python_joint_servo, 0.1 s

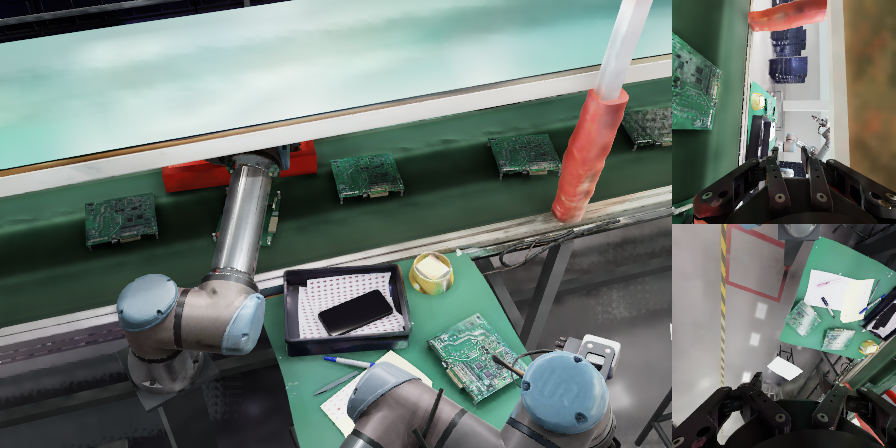R joints -71 -53 -112 -77 83 17, 368 -366 416, 48 3 -88, -1 100 2, 88. L joints -40 -168 -26 22 -62 86, 547 574 227, -21 -97 -13, -2 -13 99, 38. Camera -145 -543 1292, 37 56 -74, 84 -55 0
right.servo_j([-1.244, -0.921, -1.962, -1.352, 1.446, 0.304])
right.gripper.move(0.088)
left.servo_j([-0.691, -2.925, -0.457, 0.384, -1.088, 1.509])
left.gripper.move(0.038)

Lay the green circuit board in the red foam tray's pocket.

left.servo_j([-0.655, -2.921, -0.461, 0.385, -1.102, 1.510])
